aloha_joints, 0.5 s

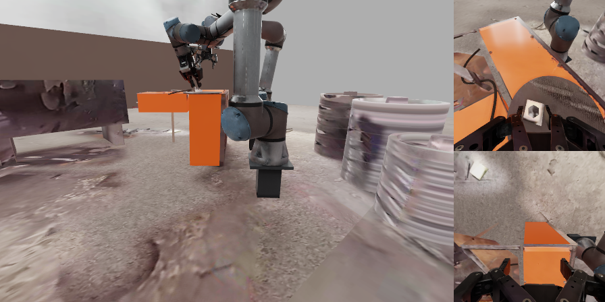R joints 253 -80 -90 -104 104 -107, 353 -502 532, 0 26 -97, -100 0 0, 88. L joints 42 -90 104 -114 -118 -110, 352 -61 431, -24 -42 -88, -87 50 0, 41. Camera 128 1172 453, 5 -95 -30, -100 -5 0
[0.727, -1.571, 1.813, -1.983, -2.056, -1.924, 0.47, 4.415, -1.397, -1.576, -1.820, 1.810, -1.869, 1.00]

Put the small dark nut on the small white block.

[0.807, -1.600, 1.547, -1.650, -2.071, -1.835, 1.00, 4.415, -1.397, -1.576, -1.820, 1.810, -1.869, 1.00]
